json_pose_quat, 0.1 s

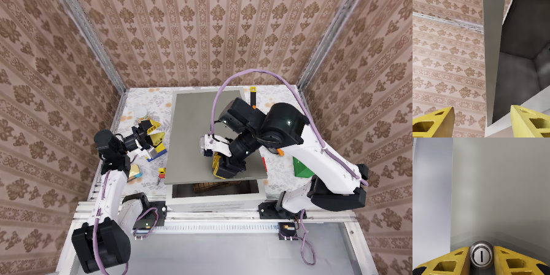R 69 -13 348, -25 57 -78, 96 4 -27, 18. L 255 200 279, 49 -87 1, -23 -14 -96, 44. Camera -108 3 845, 50 3 -87, 0 -100 -3
{"right": {"position": [0.069, -0.013, 0.348], "rotation": [0.310, -0.682, -0.652, -0.114], "gripper": 0.018}, "left": {"position": [0.255, 0.200, 0.279], "rotation": [0.088, -0.270, 0.652, -0.704], "gripper": 0.044}}

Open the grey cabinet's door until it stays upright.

{"right": {"gripper": 0.000}, "left": {"position": [0.255, 0.195, 0.278], "rotation": [0.077, -0.259, 0.658, -0.703]}}
